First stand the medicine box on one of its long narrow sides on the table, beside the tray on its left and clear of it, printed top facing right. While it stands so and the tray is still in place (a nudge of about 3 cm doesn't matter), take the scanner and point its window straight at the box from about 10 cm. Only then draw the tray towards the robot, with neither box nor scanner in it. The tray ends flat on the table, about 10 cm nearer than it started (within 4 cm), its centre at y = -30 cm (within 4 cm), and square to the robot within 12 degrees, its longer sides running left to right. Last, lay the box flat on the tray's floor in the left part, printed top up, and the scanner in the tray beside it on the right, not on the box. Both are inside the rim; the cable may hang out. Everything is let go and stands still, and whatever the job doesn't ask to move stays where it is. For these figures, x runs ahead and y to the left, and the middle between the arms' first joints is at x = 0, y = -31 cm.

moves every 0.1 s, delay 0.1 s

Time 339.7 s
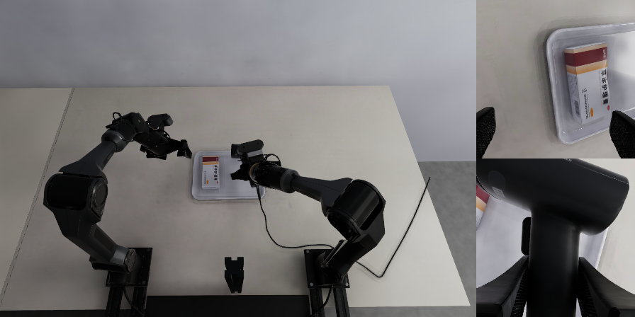C562 R508723354484584552596502528036 L448713361537592511592464487095

R496503499500501496490 L493493503502500503500
R499503500500500496490 L495494503
R501503501500500497490 L496494502
R502503501500499497490 L496495502
R502503501500499497490 L497495502
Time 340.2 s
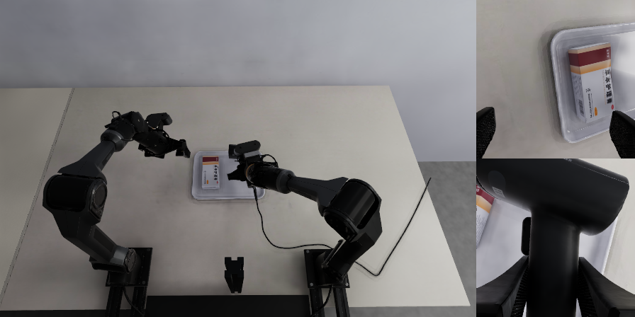C562 R506723354485584552596501527036 L447712362535593512593467485095

R502503501500499497490 L497495502
R501503501500499497490 L497495502
R501503501500499497490 L497496502
R501503501500499497490 L497495502
R502503501500499497490 L496495502
R502503501500499497490 L497495502
R502503501500500497490 L497496502
R502503501500500497490 L497495502
R502503501 L496495502
R502502501 L496496502
R501501500 L497496502
R501501500 L497495502
